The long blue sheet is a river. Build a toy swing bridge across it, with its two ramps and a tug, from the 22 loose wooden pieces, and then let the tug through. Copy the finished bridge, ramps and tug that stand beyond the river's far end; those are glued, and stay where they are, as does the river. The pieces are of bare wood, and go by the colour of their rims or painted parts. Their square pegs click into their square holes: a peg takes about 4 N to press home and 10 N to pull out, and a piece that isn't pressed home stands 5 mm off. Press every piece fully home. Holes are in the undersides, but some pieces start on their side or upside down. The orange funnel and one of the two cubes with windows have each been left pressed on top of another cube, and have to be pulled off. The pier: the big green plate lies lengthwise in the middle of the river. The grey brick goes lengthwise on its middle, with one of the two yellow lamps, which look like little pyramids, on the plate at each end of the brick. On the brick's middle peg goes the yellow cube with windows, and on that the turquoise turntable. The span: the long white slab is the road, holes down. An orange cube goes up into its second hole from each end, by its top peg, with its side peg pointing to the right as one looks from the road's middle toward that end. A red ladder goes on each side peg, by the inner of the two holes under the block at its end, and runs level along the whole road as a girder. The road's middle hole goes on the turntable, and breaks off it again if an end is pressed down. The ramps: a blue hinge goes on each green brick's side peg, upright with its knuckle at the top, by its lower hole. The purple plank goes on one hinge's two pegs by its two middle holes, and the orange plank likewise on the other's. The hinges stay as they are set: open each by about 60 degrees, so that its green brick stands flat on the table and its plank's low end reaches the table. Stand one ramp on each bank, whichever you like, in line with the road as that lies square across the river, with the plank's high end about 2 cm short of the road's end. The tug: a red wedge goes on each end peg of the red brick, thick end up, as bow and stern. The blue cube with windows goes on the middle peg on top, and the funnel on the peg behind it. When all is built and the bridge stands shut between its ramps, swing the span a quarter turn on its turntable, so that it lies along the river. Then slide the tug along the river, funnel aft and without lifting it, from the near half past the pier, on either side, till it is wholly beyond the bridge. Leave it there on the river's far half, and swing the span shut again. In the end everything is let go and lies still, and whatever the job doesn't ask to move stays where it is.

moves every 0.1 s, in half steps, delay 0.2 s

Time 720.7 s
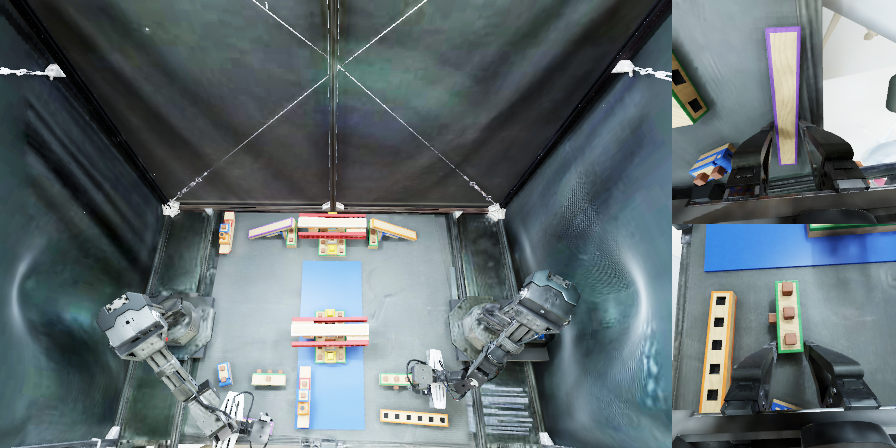C563 R552804274436577503505501600031 L427806246501600500484501401031

R495446491496502504490 L508420503494514495490
R497426494494504503490 L504400516494526495490
R503418494486520501490 L498412542496546498490
R509418493478534496490 L496432560498558496490
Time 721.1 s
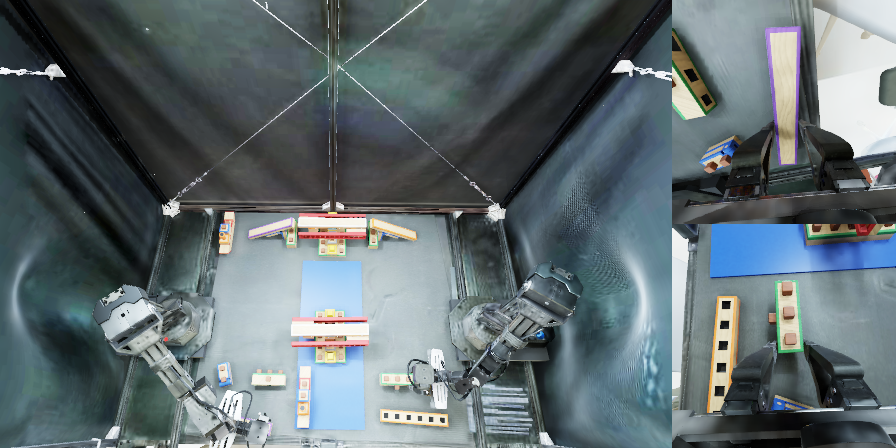C563 R552797274436576503506501600031 L426797248502600499476500403031

R517436490479534492490 L487458575502564498490
R523454492481528490490 L478470580502564500490
R519474492487518491490 L474476582504566500490
R513484495493512493490 L474480580502566500490
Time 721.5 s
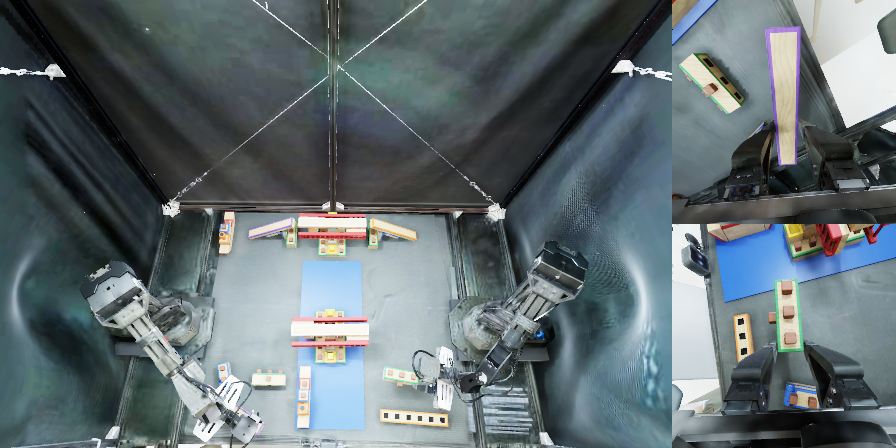C563 R554786274439579506525512596031 L424787260502600498440500420031

R505490494496504498490 L471486576504566500490
R501494494 L469490573504564500490
R499496494 L470504563504556502490
R499496494 L475518556504548502490
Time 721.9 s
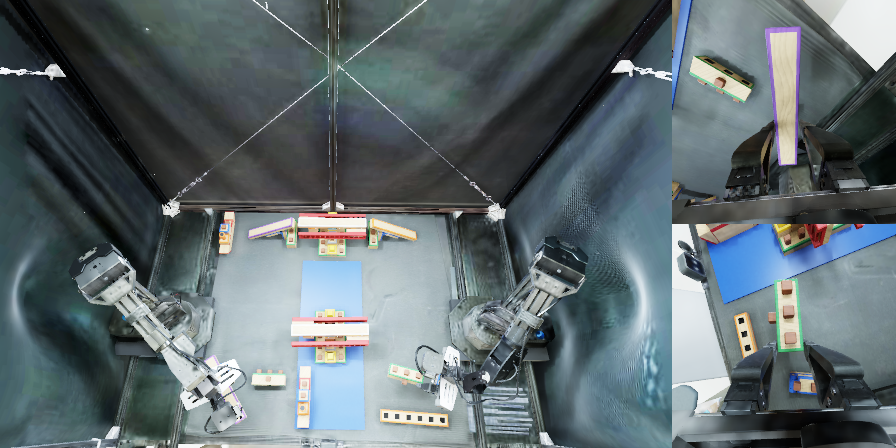C563 R556784274442581507531514594031 L419784275502600498410501456031

R499496492 L482540537502530502490
R497496494 L492554519502516502490
R496496496 L497548506500506502490
R498498498 L500540502
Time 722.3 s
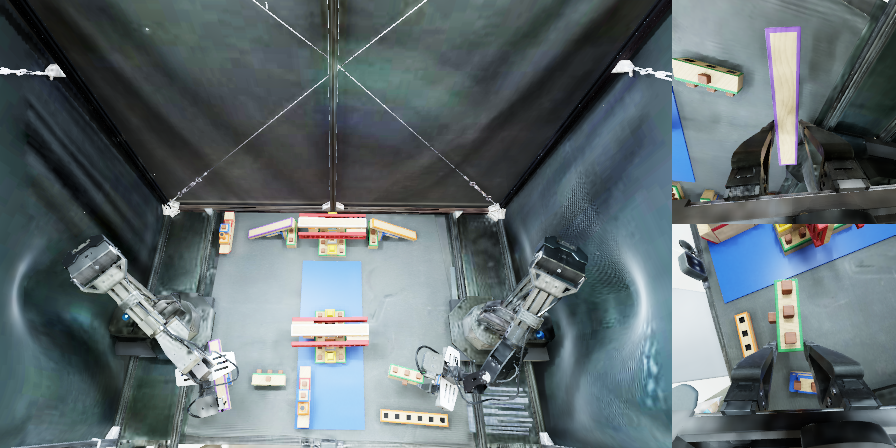C563 R556784273442581507530514594031 L416790281502600499404501473031

R498498498 L500524502
L500514502
L500508502
L500506502
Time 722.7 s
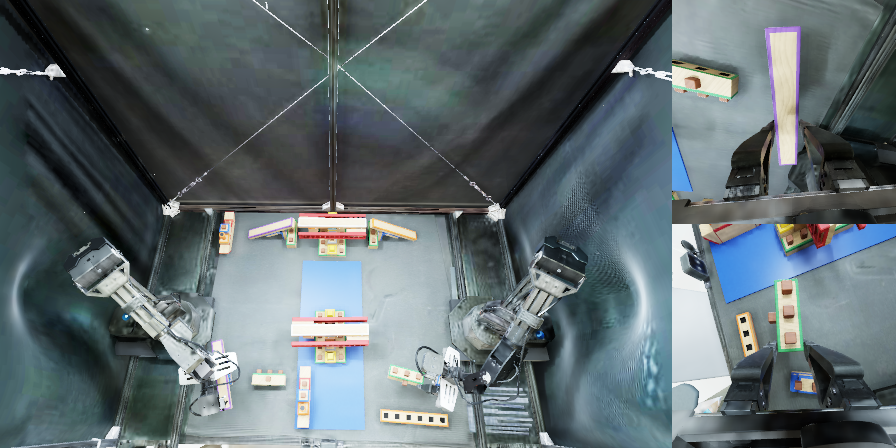C563 R556784273442581506530514594031 L416793281502600498404501473031

L498506502
L500506500
L498504500
hold
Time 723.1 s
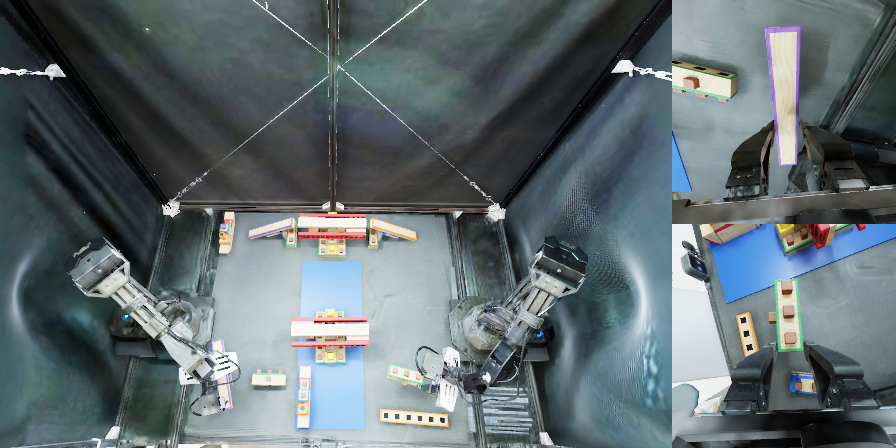C563 R556784273441581506530514594031 L416793281501600499404501473031

hold
hold
L500504500
L500504500502502502490
L500508502
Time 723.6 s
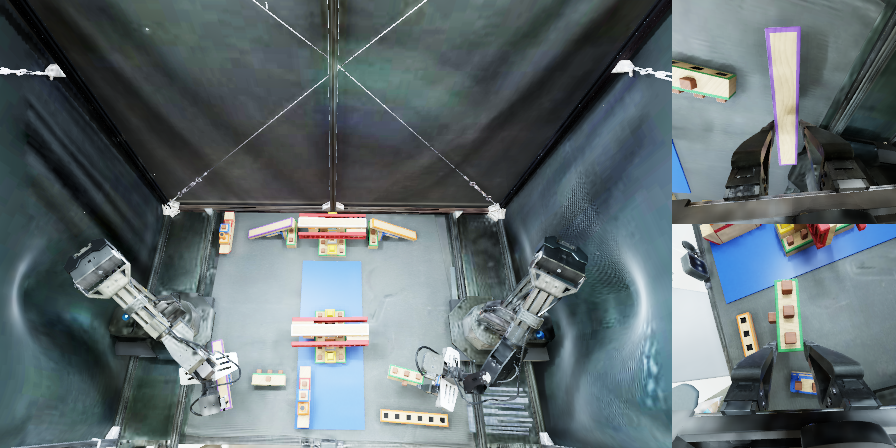C563 R556784273441581506530514594031 L416794281500600499404500473031

L498508502504500502490
L498508504504500502490
L498508504504500504490
L498506502
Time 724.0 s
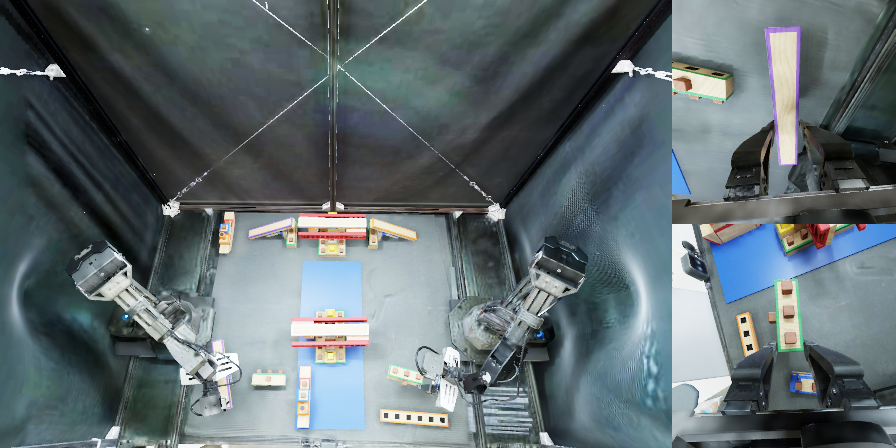C563 R556784273441581506530514594031 L415795282499600501403499474031

L496506502504500502490
L498504502
hold
L498508500
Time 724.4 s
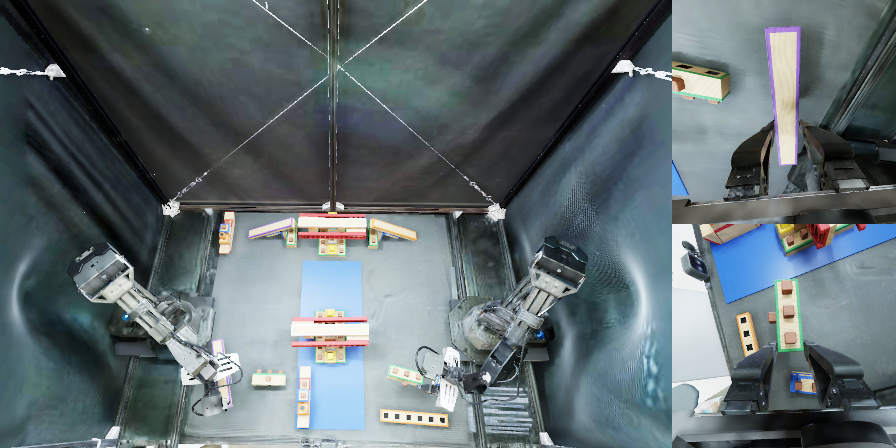C563 R556784273441581506530514594031 L415796282497600502403498474031

L496516502498500498490
L496522504
L493524505496500498490
L493516505
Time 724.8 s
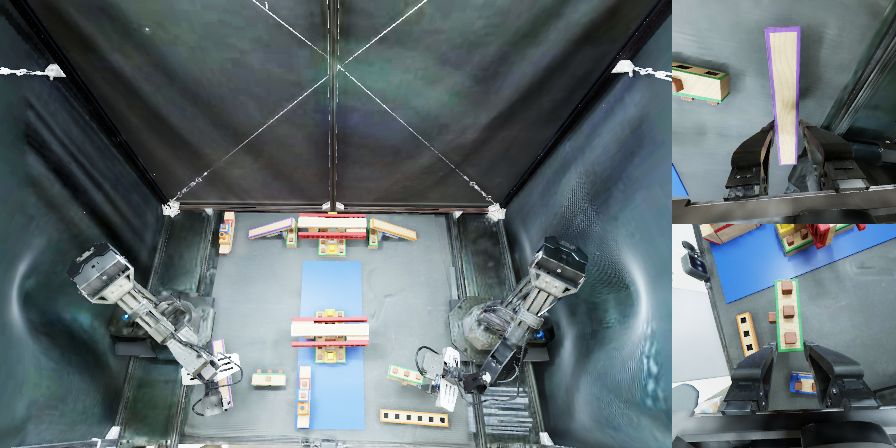C563 R556784273441581506530514594031 L415798282498600501403499474031

L496514504
L498508502
L502502498498500498490
L502500498
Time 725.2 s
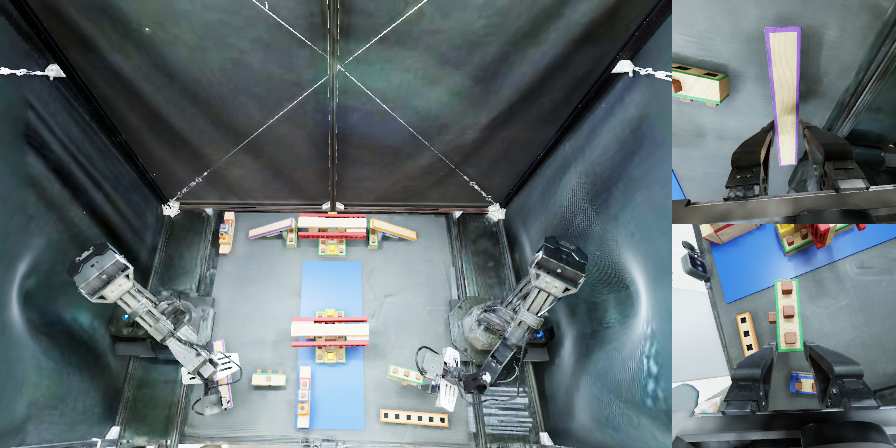C563 R556784273441581506530514594031 L416798282499600500403499474031

L504496496
L502498496
L502498498
L502498496
L502498496
L502498498
L502498498
L504498496
L502498496
L502498498
L504498496
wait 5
R500504498497504494490 L504478496498500498490
R502508498495506487490 L509458495496500496490
R503516492489512473490 L523432494495482491490
R503522488480518462490 L537418495495466491490
R489514471464524458490 L554422499493446489490
R474504455454526459490 L564430502491436487490
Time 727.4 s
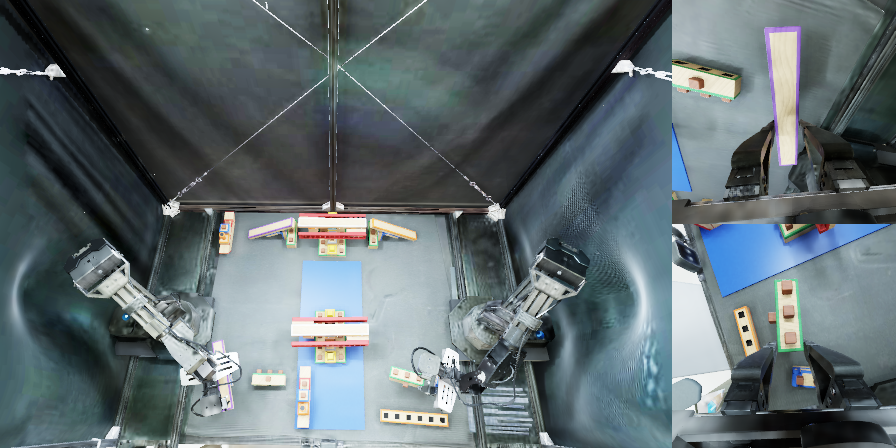C563 R557787272454589504535514593031 L419789280503600497406502466031

R443484446443528470490 L568438504489432487490
R417468446437530482490 L568438506489434487490
R387450459436534498490 L567438512489434487490
R370440474437534508490 L565440516489432489490
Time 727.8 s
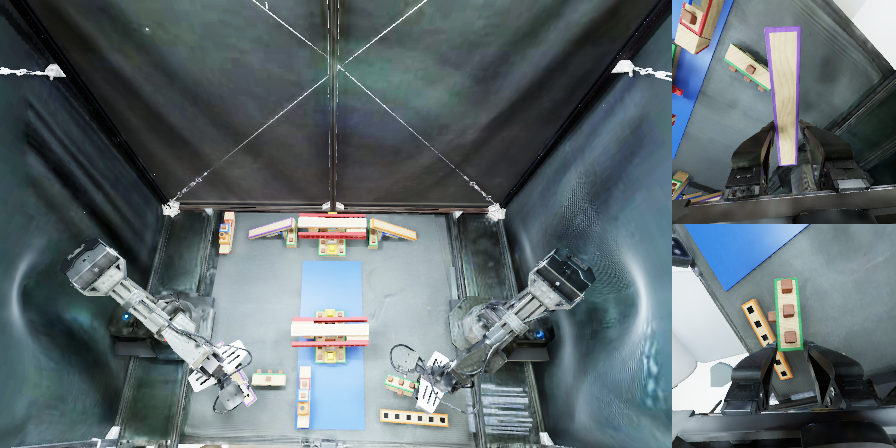C563 R548786264473594479552533578031 L431777280513599495431505428031

R359430499444536519490 L564440522489432489490
R358428517452538524490 L562438524489432489490
R362426539459538526490 L562436528487434487490
R367424552465538529490 L559438532487434487490
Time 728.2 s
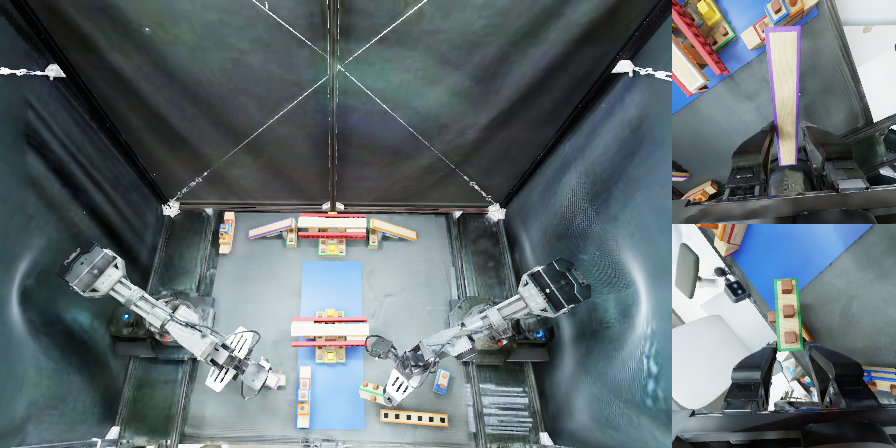C563 R526777263459581458560559554031 L441766282522598495468503405031

R373426572471540529490 L559434536485434487490
R378426583477540530490 L557432538485434487490
R386430598481540530490 L554430543483432484490
R393432606483540531490 L552428545483434484490
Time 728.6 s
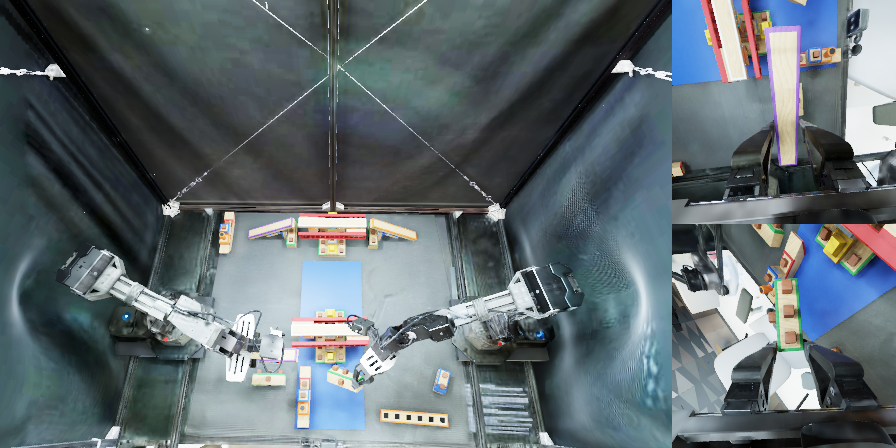C563 R507768273441568457559573534031 L450757286529596497504496400031

R409436610487538527490 L548428549483434484490
R423440609490538523490 L545426553483436484490
R441448595492532521490 L541426556484436482490
R454454580494526518490 L539428558482436482490
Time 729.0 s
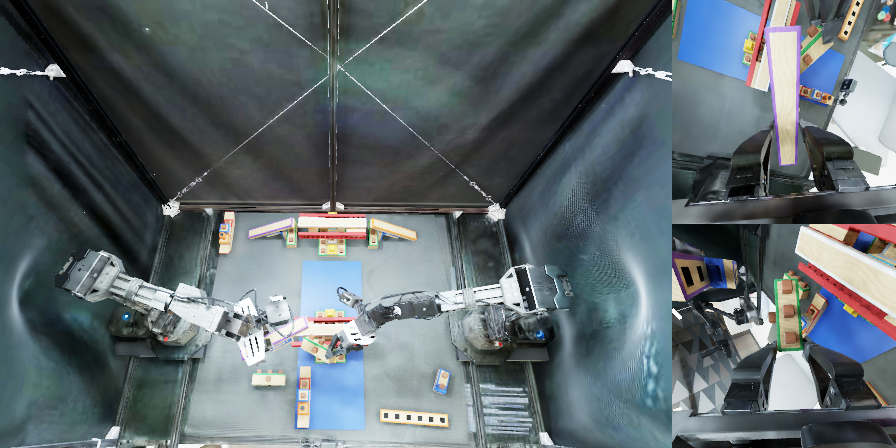C563 R492760290424556467553583516031 L459745293538592501543483411031

R468464559497518512490 L535440554483444484490
R478468544497512510490 L533452551485450485490
R488476525499508508490 L533490537491468489490
R493478515499506506490 L534522525497482494490
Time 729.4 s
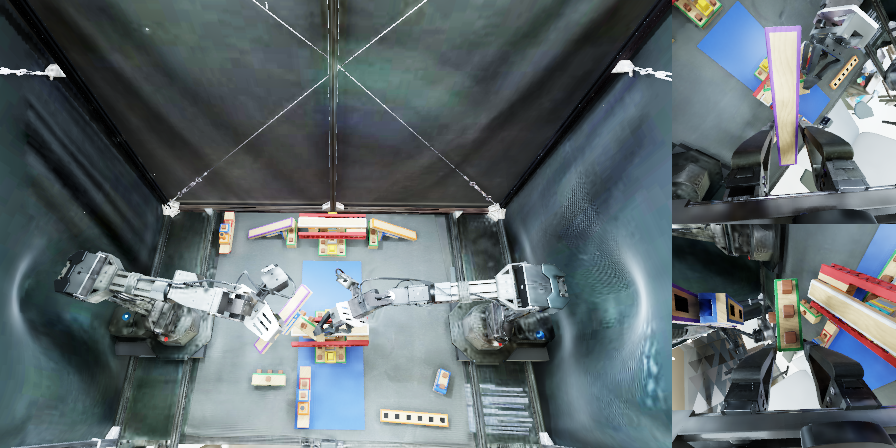C563 R486756300417550474549586509031 L466735302546589507570468436031

R495480510499504506490 L527532515500492496490
R497480508 L517534512
R497480506 L507522509
R497482508 L501514508
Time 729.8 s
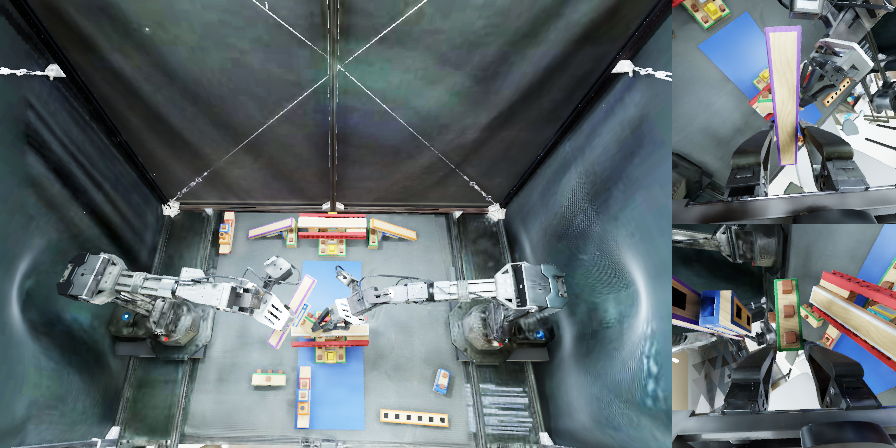C563 R486756301417549475549587508031 L471738304548587508573466440031

R499484506 L497508508
R499486506 L497508506
R499488506 L497506508
R500492502 L497506506
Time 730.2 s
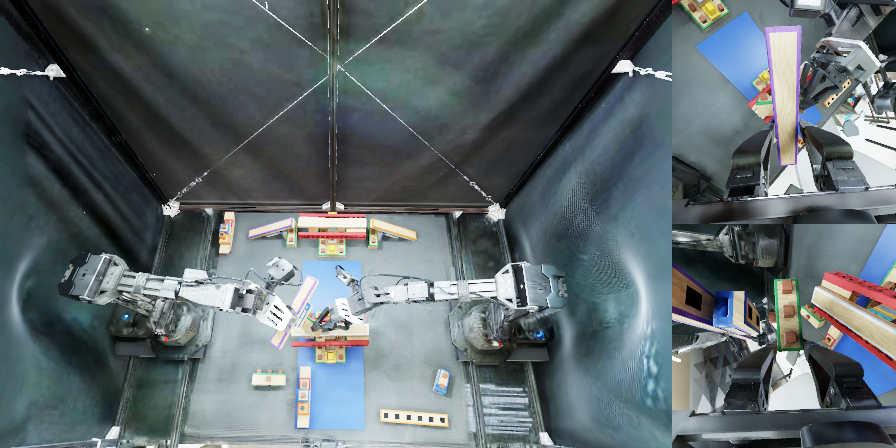C563 R485754302416548476548588507031 L471739304548587508573466441031

R500496502 L498504504
hold
hold
hold
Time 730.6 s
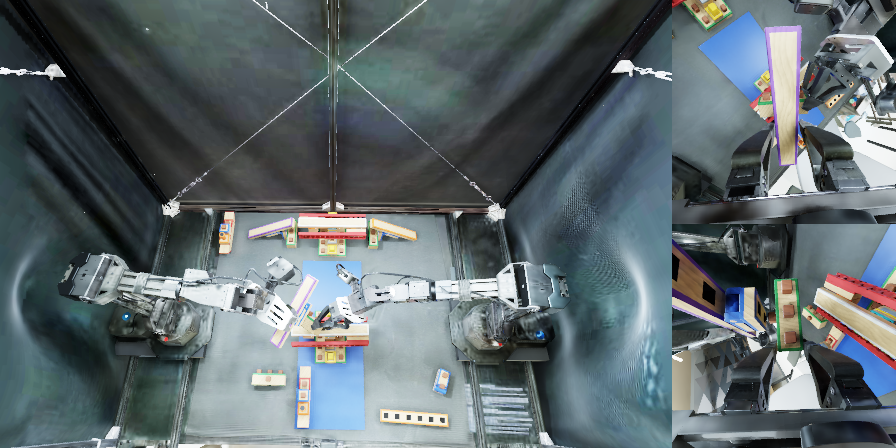C563 R485754302415547476547588507031 L471740305547588509573467441031

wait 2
L500498500
L502502500
L502506498500500502490
L504508500
L504510498500500504490
L504514498
L504512498499500506490
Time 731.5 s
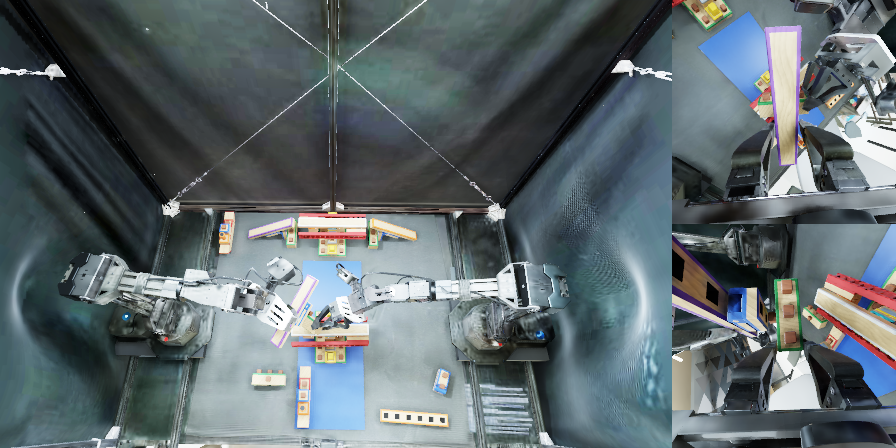C563 R485754302415547476547588507031 L471740305547588509573467441031

L504512498
L504510498
L502506498
R496494496 L504512500
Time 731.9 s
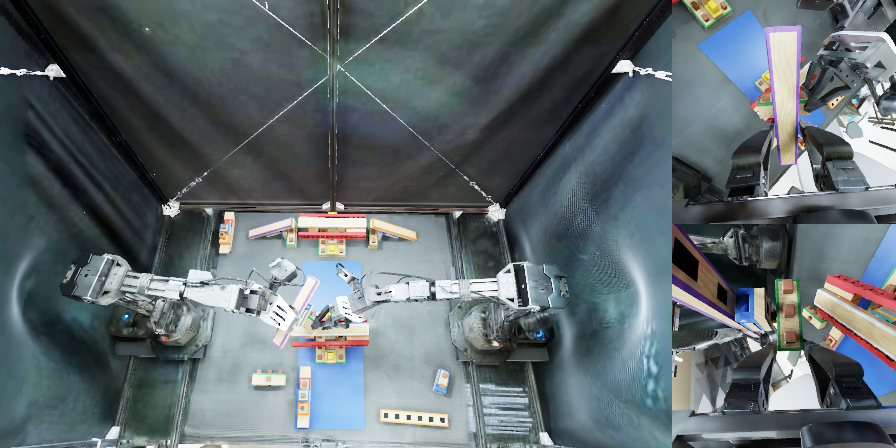C563 R485754302415547476547588507031 L472742305546588509574468441031

R492484495500500502490 L506520503502500504490
R490478495500500504490 L507524507
R489472493497500506490 L507528507
R491474493 L505524507
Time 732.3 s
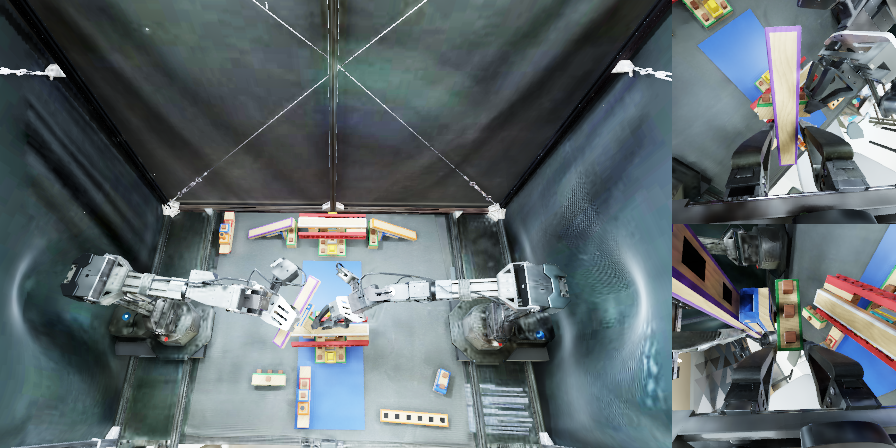C563 R485753302415548476548588507031 L473743305546588510574468441031

R490474495 L504520504
R494484497500500504490 L502510504502498502490
R498494500 L502502500502498502490
R500500498500500502490 L500498498500500500490
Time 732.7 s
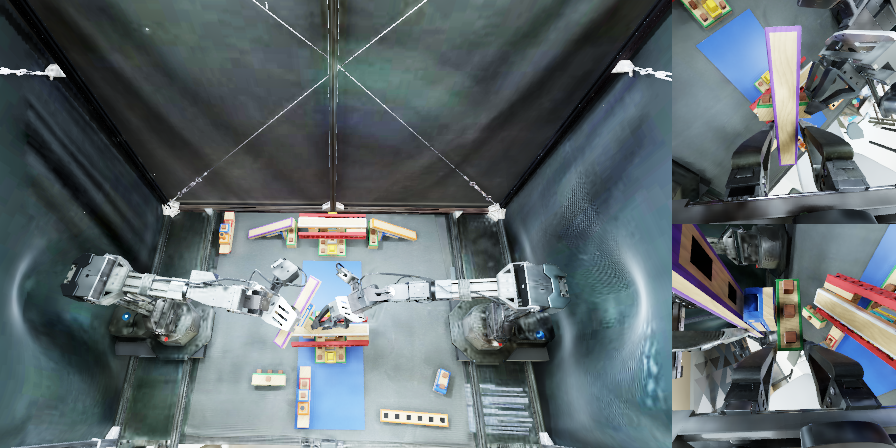C563 R485753302416548476548587507031 L473743305546588509574467441031

R502508498500500500490 L500494496
R502508498 L502496496
R502508500 L502496496
R502508498 L503498494
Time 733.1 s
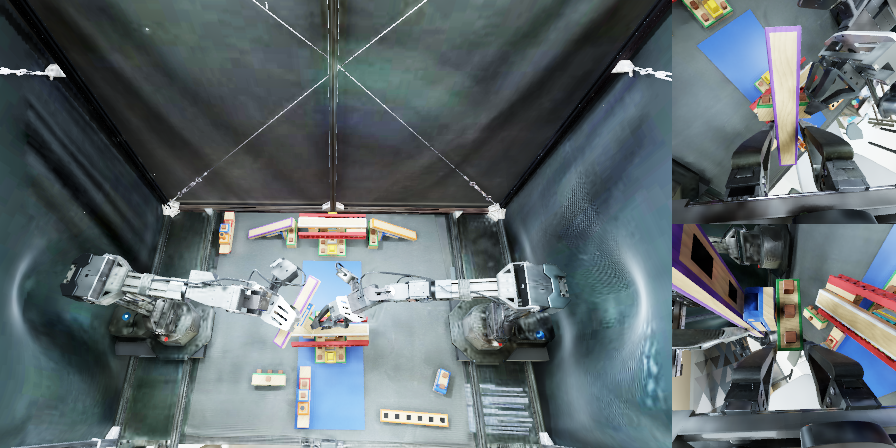C563 R485753302415547476547588508031 L472743305546588510574467442031

R502508496 L504498496
R502508496 L502500496
R504508498 L504498496
R504510498 L503498494
R502506498 L502498496
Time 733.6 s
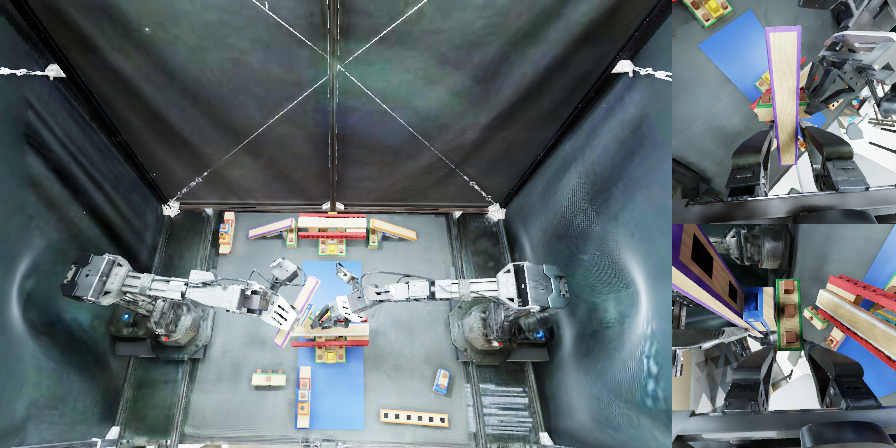C563 R485753302415547476547588508031 L473743305546588510575468442031

R502506498
R502504498
R502504500 L502496498
R502504500
R502504500 L500496498
hold
R500504500
R500504500
R500504500
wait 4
L504496500496502502490
L506494503491504507490
L504490504483506512490
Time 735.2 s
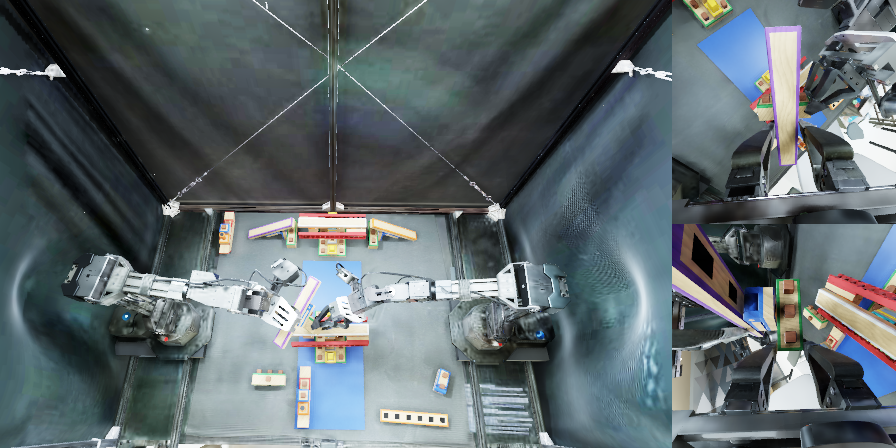C563 R485753302415547475547588508031 L473743305545589509574468441031

R500504504 L502488504476508518490
R499502506 L503486506472508519490
L503486506472508519490
R500502504 L503486508472508519490
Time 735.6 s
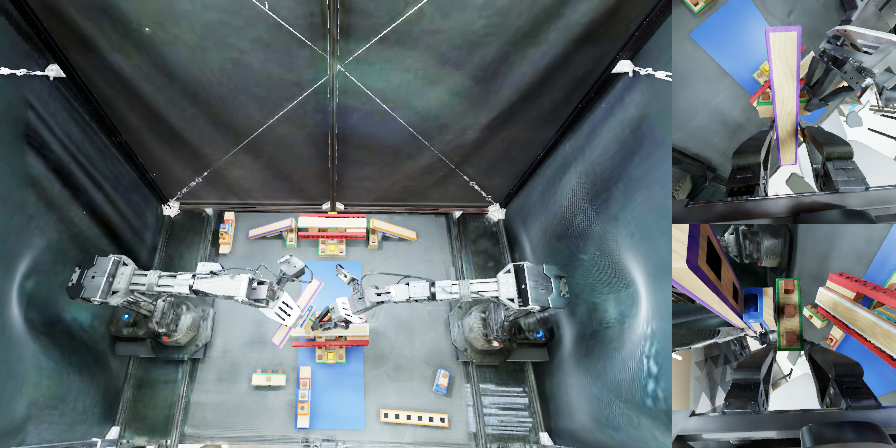C563 R485753301415547475547588508031 L473741305535594494573469440031

L503486508470508521490
L503486508470508521490
L503484506470510519490
L503486506470510519490
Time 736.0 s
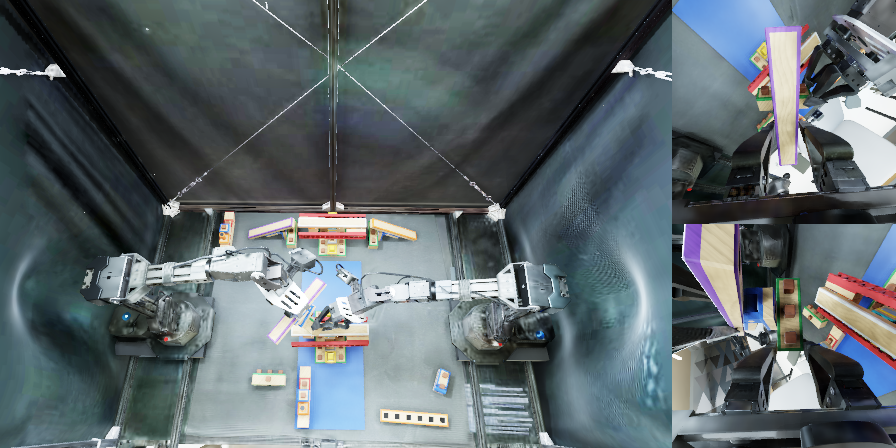C563 R485753302415547475547588508031 L473739306523595479573469439031

L501484508470510519490
L501484506468510521490
L501484506468508521490
L501484506468508521490
